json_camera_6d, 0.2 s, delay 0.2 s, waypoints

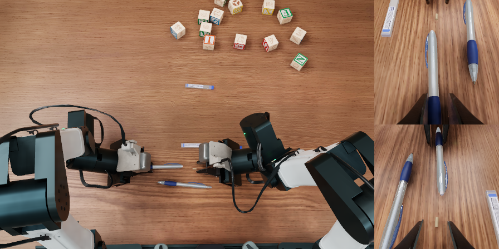R 36 104 888, -83 19 52, 0 -94 34, 22. L -97 106 895, 79 20 57, 0 94 -33, 20. Camera 898, 0 -32 -95
{"right": {"position": [0.036, 0.104, 0.888], "rotation": [-0.552, -0.286, -0.783, 0.003, -0.940, 0.341], "gripper": 0.022}, "left": {"position": [-0.097, 0.106, 0.895], "rotation": [0.607, -0.262, -0.751, -0.001, 0.944, -0.329], "gripper": 0.020}}

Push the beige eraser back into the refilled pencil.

{"right": {"position": [0.031, 0.101, 0.891], "rotation": [-0.549, -0.297, -0.782, 0.040, -0.943, 0.330], "gripper": 0.022}, "left": {"position": [-0.098, 0.105, 0.895], "rotation": [0.609, -0.263, -0.748, 0.001, 0.944, -0.331], "gripper": 0.019}}
